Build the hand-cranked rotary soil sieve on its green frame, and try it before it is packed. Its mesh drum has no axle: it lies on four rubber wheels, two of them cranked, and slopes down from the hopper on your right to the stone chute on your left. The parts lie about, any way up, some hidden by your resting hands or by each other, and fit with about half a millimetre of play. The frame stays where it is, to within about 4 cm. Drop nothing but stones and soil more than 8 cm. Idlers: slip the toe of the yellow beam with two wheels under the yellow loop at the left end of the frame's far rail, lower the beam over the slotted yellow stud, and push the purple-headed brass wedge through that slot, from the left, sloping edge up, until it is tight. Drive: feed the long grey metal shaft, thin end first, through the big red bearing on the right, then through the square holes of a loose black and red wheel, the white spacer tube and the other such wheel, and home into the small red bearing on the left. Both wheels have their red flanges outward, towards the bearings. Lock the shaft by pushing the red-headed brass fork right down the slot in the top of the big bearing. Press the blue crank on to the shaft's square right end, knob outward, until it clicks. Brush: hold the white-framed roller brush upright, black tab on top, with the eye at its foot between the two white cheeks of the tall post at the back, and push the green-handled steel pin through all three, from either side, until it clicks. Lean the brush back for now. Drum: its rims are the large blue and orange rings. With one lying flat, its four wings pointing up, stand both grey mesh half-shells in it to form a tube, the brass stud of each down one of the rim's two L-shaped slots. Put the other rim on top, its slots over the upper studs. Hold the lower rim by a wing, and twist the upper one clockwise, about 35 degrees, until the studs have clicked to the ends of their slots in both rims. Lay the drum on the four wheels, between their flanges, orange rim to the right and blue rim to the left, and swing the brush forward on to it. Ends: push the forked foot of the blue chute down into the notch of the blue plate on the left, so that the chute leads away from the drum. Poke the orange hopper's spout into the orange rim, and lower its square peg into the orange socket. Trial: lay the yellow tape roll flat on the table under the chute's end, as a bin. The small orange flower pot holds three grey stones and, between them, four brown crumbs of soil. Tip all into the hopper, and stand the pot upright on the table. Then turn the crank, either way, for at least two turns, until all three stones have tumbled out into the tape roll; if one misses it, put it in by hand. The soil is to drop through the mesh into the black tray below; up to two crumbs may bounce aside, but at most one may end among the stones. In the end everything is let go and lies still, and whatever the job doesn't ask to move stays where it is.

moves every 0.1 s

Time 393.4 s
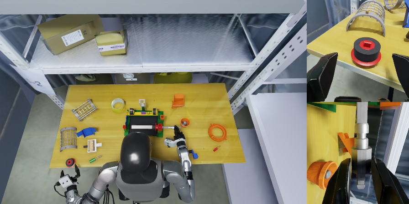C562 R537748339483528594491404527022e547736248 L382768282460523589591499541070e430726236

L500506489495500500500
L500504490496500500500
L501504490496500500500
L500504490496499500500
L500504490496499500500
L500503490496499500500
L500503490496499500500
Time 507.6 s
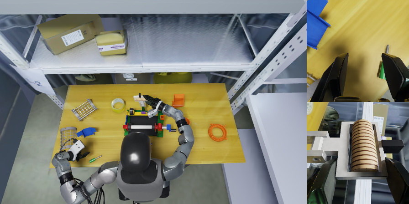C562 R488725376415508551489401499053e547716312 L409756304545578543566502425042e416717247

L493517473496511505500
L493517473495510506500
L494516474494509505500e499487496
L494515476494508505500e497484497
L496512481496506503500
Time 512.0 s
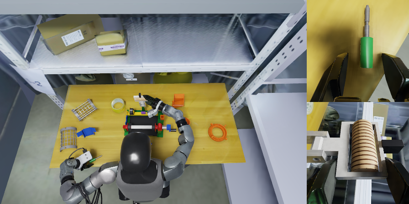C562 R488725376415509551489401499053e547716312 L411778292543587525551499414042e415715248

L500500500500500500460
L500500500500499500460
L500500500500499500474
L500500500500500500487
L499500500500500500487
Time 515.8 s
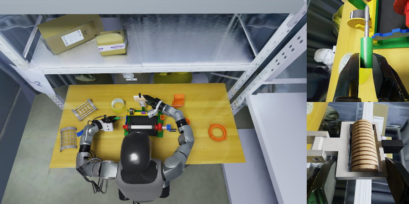C562 R488725376415509551489401499053e547716312 L448748354568543559511573433015e417731281

L515491524507500500490
L515491523507500501490
L518488528508499501490
L522484534510499501490
L515490525507499501490
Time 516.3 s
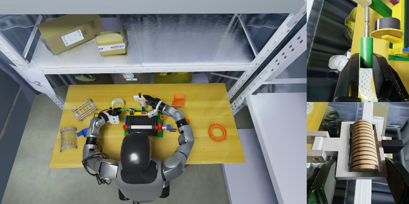C562 R488725376415509551489401499053e547716312 L456744366568537564511580441015e422732291

L513491521506499502490
L513490519506499502490
L514488519506499502490
L511489517505499502490
L509490514505499501490
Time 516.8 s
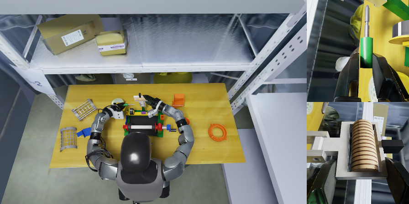C562 R488725376415509551489401499053e547716312 L460743374565536567509584446015e425732297

L508490512504500501490
L508490510504500500490
L506489507504501500490
L507492504503501500490
L508493503503501500490
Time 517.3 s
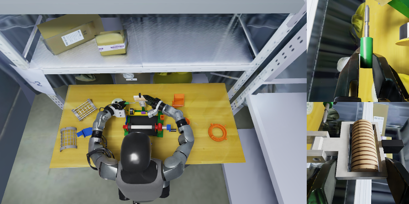C562 R488725376415509551489401499053e547716312 L461743376564536568509584447015e427732300

L509494503504501500490
L509494502504501499490
L508493502503501499490
L506492502503501499490
L505490502503501500490
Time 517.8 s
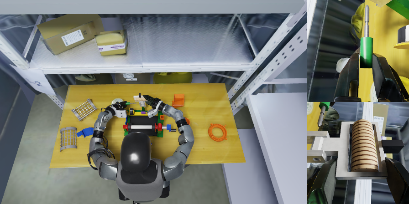C562 R488725376415509551489401499053e547716312 L463744377564536568509585447015e428732300

L504490502503501500490
L504490502503501500490
L504491501503501500490
L504490502503501500490
L504490502503501499490
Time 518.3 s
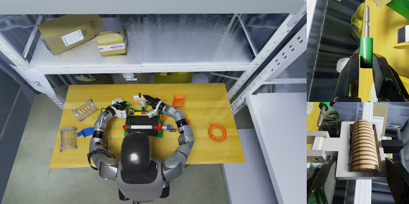C562 R488725376415509551489401499053e547716312 L463744377564536568509585447015e428732300

L504490502503501499490
L504490502503501499490
L504490502503501499490
L504490502503501499490
L504490502503501499490
L504491502
L503493501
L502496500
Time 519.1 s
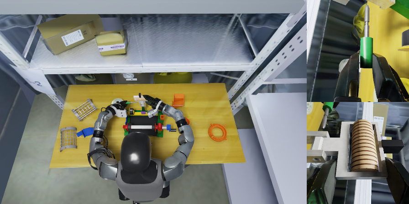C562 R488725376415509551489401499053e547716312 L463743377564534569509586449015e428732300

L502496500
L501497501
L500498501
hold
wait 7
L503500500500501500490
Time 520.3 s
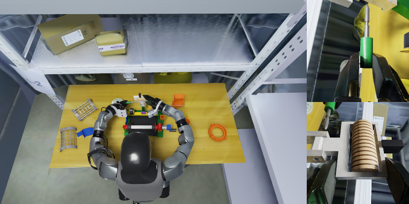C562 R488725376415509551489401499053e547716312 L464742377565533569509586450015e428732300

L506499500500502500490
L507500499
L505502498
L503502499
L501502499
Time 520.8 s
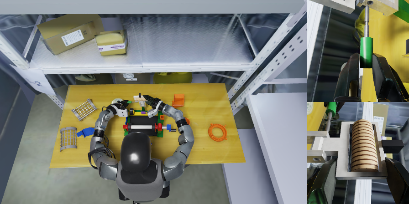C562 R488725376415509551489401499053e547716312 L466741377566533568509586450015e429732301

L501503499
L500503499
L501502499
L501502499
L500502499
L501503499
L501503499
L500503499
L500503499
L500502499
L500503499
L500504499
L500503499
L500503499
L500504499
L500503499
L500503499
L500503499
L500504499
L500503499
L500503499
L500503499
L500503499
L500502499
L500502500
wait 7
L504500500
L507499499
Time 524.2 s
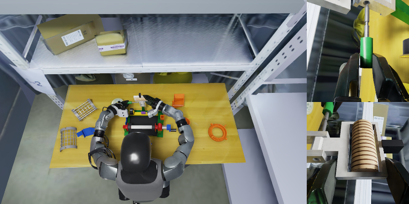C562 R488725376415509551489401499053e547716312 L466742377566533567508586449015e429732301

L508498499
L508498500
L506500500
L506500499
L507499499
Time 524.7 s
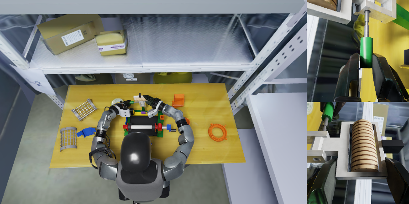C562 R488725376415509551489401499053e547716312 L469742377566533568508586449015e430733301

L506499500
L503499500
hold
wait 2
L507499499
L512499499
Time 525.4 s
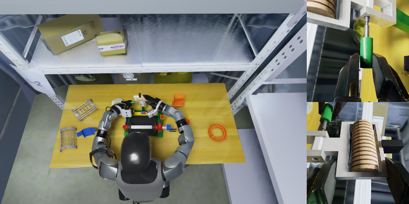C562 R488725376415508551490401499053e547716312 L472741377566533567508586449015e431733301

L514498499500501500490
L512498499
L510498498
L507498498500501500490
L507498498
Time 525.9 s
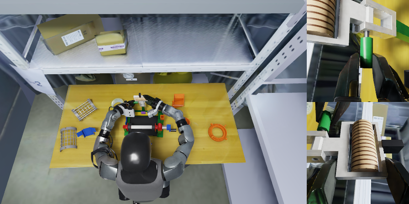C562 R488725376415508551490401499053e547716312 L476741377566534567508586449015e432734302

L508497498501502499490
L510497497
L510496497501503499490
L508497497
L507497497
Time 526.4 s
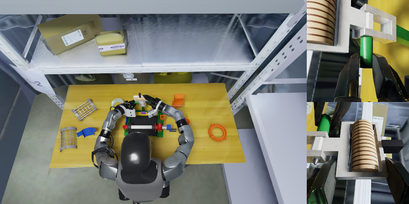C562 R488725376414508551490401499053e547716312 L477741377566534567508586449015e433734302

L505497498
L505497498
L505497497
L505497497
L505497497
L505497498
L505497498
L504497498
L504497497
L504497497
L504497498
L502498499501501500490
L500500500500500500490
L500500500500500500514
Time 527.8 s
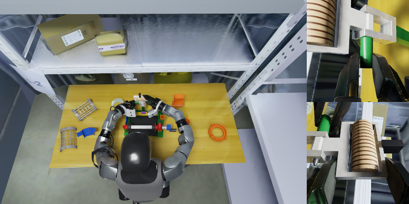C562 R488725376415508551490401499053e547716312 L478741377567534567508586449015e433734302

L500500499500500500512
L500500499500500500508
hold
hold
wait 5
R500500503494501501490
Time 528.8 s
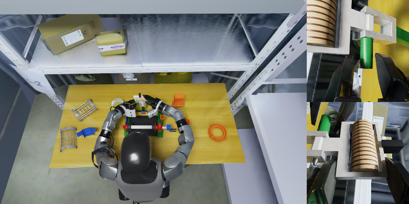C562 R488725376415509551489401499053e546716312 L478740377567533567508586449025e433734302

R500501505488501501490
R501501506488501502490
R501501506487501502490
R501501507485502502490
R501501506487502501490
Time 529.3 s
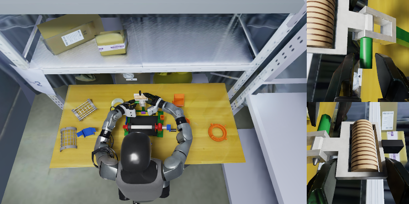C562 R488725379416518551490402518053e544714314 L478740377567533567508586449025e433734302

R501500503493501501490
hold
hold
hold
hold
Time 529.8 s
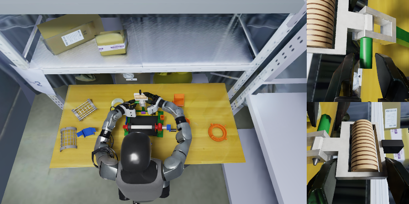C562 R488725379416520550491403522053e543714315 L478740377567533567508586449025e433734302

R501499501500500500514
R501499501500500501510
R500499501500501501508
R498498499
R497497499
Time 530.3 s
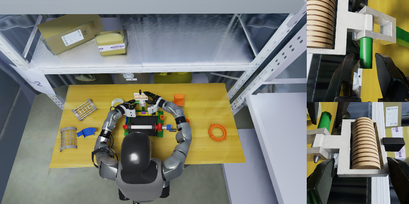C562 R489726380417520551491403523062e543714315 L478740377567533567508586449025e433734302

R498498499
R499498499
R499498499
R499498499
R499498499
R499498499
R499498499
R499498500
hold
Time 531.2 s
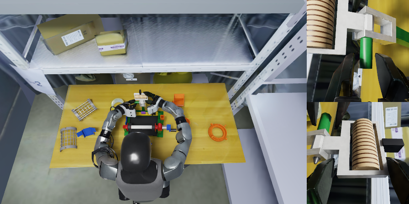C562 R489726380416520551491403523062e544714314 L478740377567533567508586449025e433735302

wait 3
R510496492501499500500 L490495491
R522494484502498500500 L480490482
R524490481500501503500 L477486483501498493500
R519487482498505507500 L480486490503496487500
R517483486496511512500 L480489497504493481513
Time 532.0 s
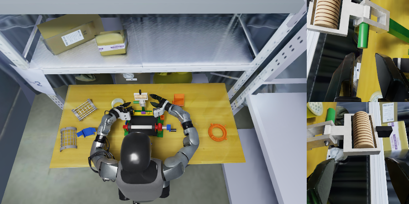C562 R499724374418517555496403525062e553716307 L469739371566528569517585450028e428737295

R517480488495514513500 L479490500505492479513
R516480489494515514500 L480491501504491478507
R517480490494515514500 L479494501503490479500
R519482490493515514500 L479495501502489479500
R520482490493516513500 L478496502502488480500
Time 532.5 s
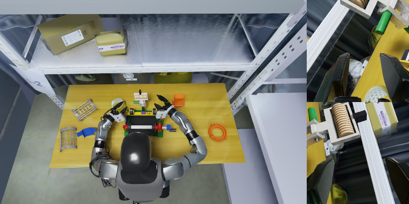C562 R507717370430510571522409534062e562718296 L460737371560504580549577459038e430741288

R521485489492516513500 L478498502502487480500
R521486489491515513500 L478499501501487480500
R523489489490515513500e506503482 L478501500500487481500
R523490489490515513500e505503483 L478502501500486481500
R524492488490514513500 L478504501499485482500
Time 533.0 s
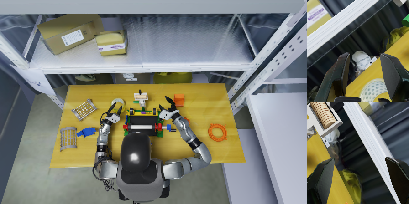C562 R517713365446510583548422540062e566718288 L451737371540488591577559474038e434746283

R525494487489514512500 L479505501499485483500
R527496487489513512500 L479506500498485484500
R527498487488513512500 L479507500498484484500
R528501487488512512500 L479509499497484484500
R528504486488512513500 L480511499497484485500
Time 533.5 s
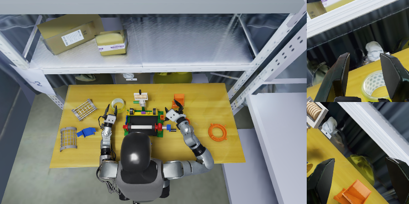C562 R526711360458517589567440543062e568717282 L442740371515483597592539492038e439749280

R529509485487511513500 L480513500496484485500
R530511485486511513500 L481514500495483486500
R531515484485509513500 L481515499494483487500
R532518483485508514500 L481516499494483487500
R533522483485507513500 L482517499494483488500
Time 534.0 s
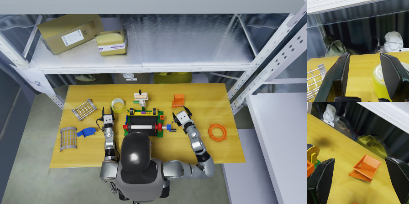C562 R539718353466530589584468543062e568720274 L431747370482490598597517519038e446750279

R533524483485506513500 L483517500494483488500
R524518488489504508500 L490512500495489493500
R524520489489503508500 L491513500494490493500
R526525486487502508500 L490515500494489492500
R525523487489502507500 L493512501495490493500
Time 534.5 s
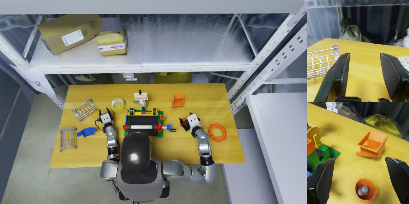C562 R550727348463542583589490544062e568720268 L423752370461501592592506539038e450751282

R525523487488501507500 L492514500494490494500
R526525487487500506500 L491516500493489494500
R526526487487500505500 L493515500494490494500
R517518491492501502500 L492517500493489493500
R509511494496501500500 L491517500492488493500
